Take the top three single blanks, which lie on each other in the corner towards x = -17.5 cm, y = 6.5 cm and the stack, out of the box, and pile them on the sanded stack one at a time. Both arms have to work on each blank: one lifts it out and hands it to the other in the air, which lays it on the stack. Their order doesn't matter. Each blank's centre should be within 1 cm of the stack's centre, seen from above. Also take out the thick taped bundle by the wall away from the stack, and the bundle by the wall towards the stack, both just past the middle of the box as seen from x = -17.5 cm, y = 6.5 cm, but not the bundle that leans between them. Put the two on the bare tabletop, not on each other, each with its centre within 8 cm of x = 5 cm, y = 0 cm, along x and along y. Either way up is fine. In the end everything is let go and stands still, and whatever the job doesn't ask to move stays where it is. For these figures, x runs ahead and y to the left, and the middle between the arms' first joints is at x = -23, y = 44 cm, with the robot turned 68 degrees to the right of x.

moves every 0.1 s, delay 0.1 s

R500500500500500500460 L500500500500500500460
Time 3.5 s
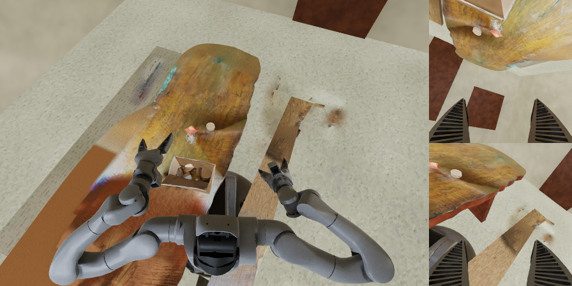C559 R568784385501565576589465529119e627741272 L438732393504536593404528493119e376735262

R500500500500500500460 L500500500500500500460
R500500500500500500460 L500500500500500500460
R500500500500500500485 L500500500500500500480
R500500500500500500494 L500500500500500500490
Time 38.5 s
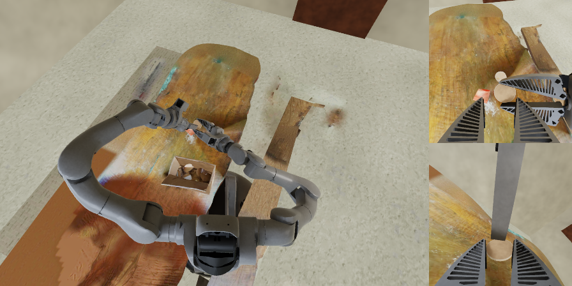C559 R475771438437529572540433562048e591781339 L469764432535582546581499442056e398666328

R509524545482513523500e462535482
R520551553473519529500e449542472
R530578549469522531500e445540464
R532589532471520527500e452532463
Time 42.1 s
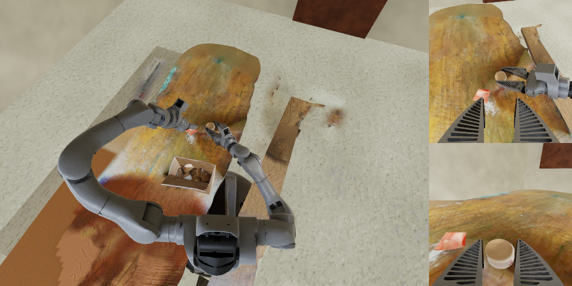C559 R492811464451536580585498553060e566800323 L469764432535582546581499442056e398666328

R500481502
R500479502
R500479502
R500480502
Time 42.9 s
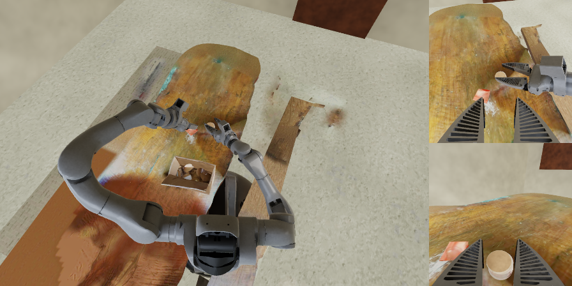C559 R492802464451536579585498553060e565799326 L469764432535582546581499442056e398666328

R500495501
R500495501
R500495501
R500497501
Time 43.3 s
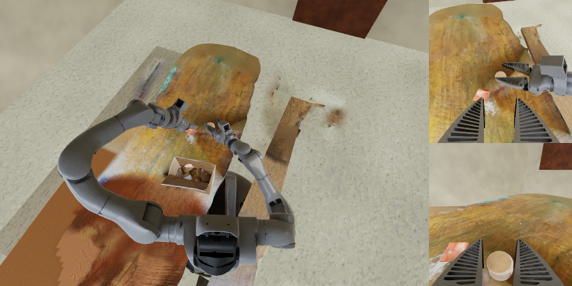C559 R492802464451536580585498553060e565799326 L469764432535582546581499442056e398666328

R500498501
hold
hold
hold
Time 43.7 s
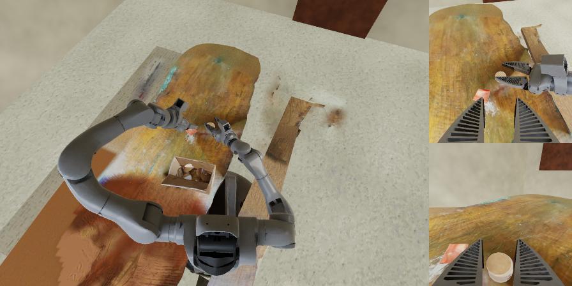C559 R492801464451536580585498553060e565799326 L469764432535582546581499442056e399666328

hold
L504500497500503500500e500499500
L515498488501509502500e503496498
L527497475501516506500e508492496
L537497460501524509500e512487495
L535502447500529512500e515485492
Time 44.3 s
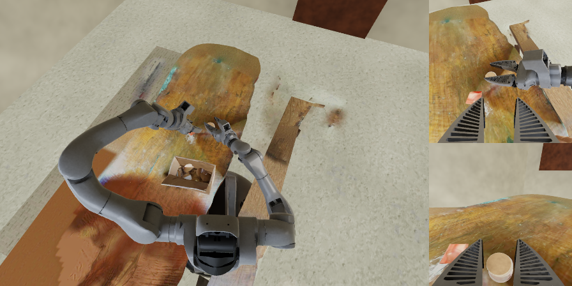C559 R492801464451536580585498553060e565799326 L477763425538583541570503429056e401664327

L529506438498531515500e517483490
L517510433497531518500e518483489
L502514433496529520500e518484488
L489514438496526521500e518485487
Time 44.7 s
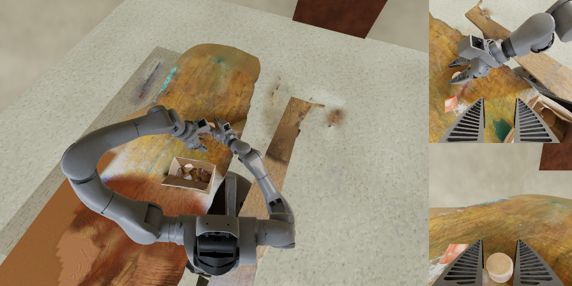C559 R492801464451536580585498553060e565799326 L486765399533592522531512406056e407657323

L480512447496522520500e517487488
L477509458497517518500e514489489
L479505470498513515500e511492492
L486503483499508510500e507495495
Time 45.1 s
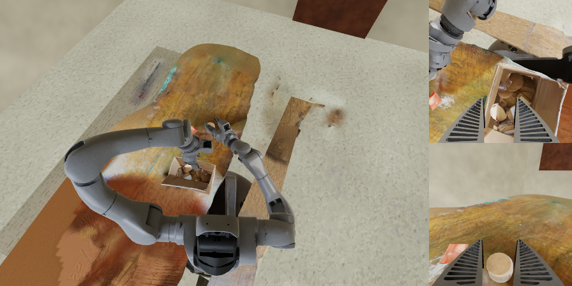C559 R492801464451536580585498553060e565799326 L478769380512599511499511401056e413653318

L494501494500503504500e503498498
L498500499
hold
hold
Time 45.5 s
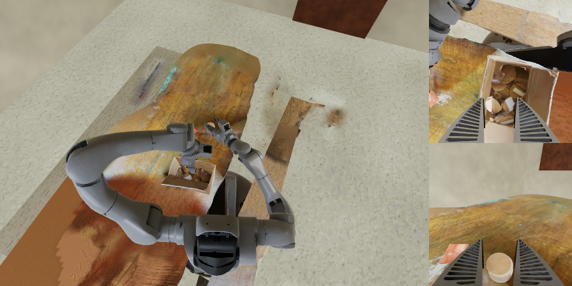C559 R492801464451536580585498553060e565799326 L476770377507599510494511401056e416652319

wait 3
L508511500500503501500e508499509
L525536499501508502500e526498528
L540558491500512502500e541501543
L534553485498511502500e537503539
L516528487498506501500e519503521
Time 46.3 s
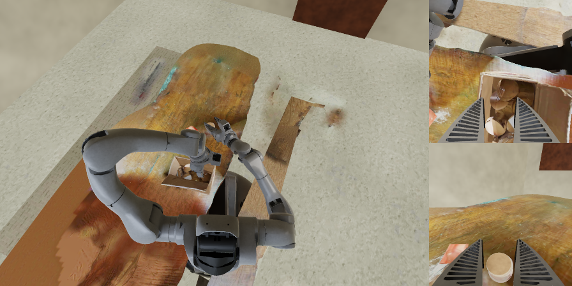C559 R492801464451536580585498553060e565799326 L486783376506599512483513402056e424651326

L505509494
L503502498
L503501498
L503501498
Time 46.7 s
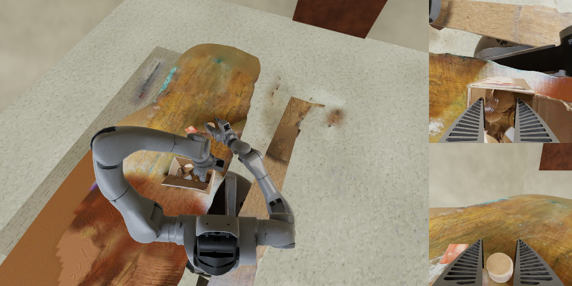C559 R492801464451536580585498553060e565799326 L488788374505599511479512403056e428652331

L503501499
L502501499
hold
hold
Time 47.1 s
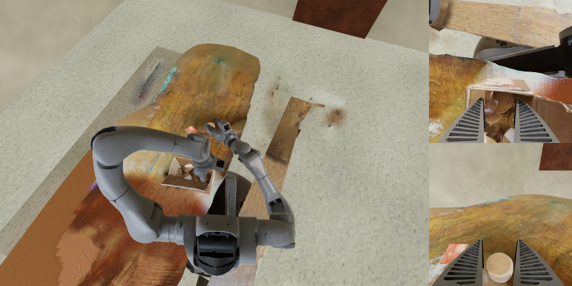C559 R492801464451536580585498553060e565799326 L488788374506599511479512403056e428652331

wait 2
L500501500
L500503500
L500504500
L500504499
L500504499
L499503500
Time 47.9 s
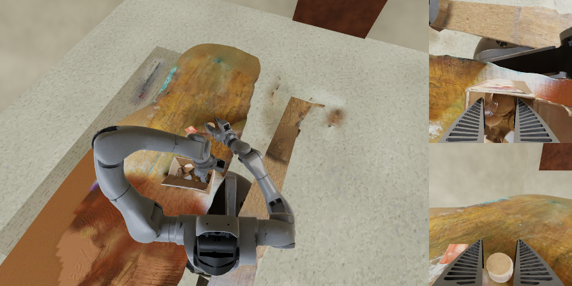C559 R492801464451536580585498553060e565799326 L489789374506599511479512403056e429652332

L499503500
L499504501
L498505500
L498505500
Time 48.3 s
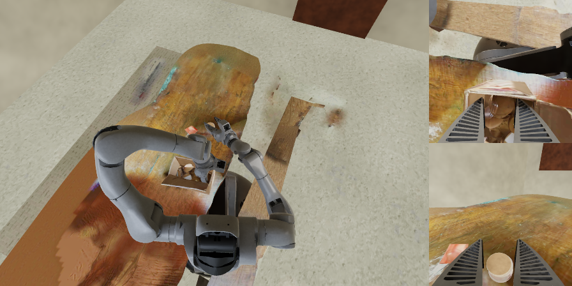C559 R492801464451536580585498553060e565799326 L489790374506599511479512403056e429652332

L498504500
L497503500
L497502500499499501495
L497502500499499501495
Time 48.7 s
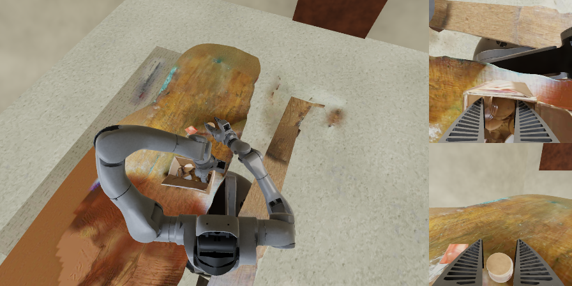C559 R492801464451536580585498553060e565799326 L490791374506599511479512403056e429653333

L497501501500499500495
L497501501500499500495
L497501500500499500495
L498501500500500500495
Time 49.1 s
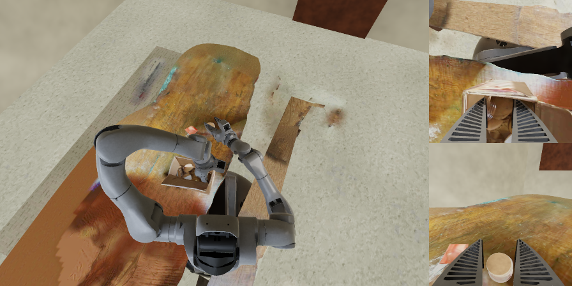C559 R492801464451536580585498553060e565799326 L489791374506599511479512403046e430653333

L499500500500500501495
L499500500500500500495
L500500500500500500495
L500500500500500500509
